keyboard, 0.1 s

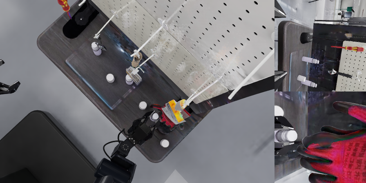R 82 1302 46, 62 50 61, 70 0 -71, 27. L -470 1278 234, 77 18 61, 63 -14 -76, 107. Camera 1401, 1 99 11, 100 -1 0

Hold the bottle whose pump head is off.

R> x27 L> x4
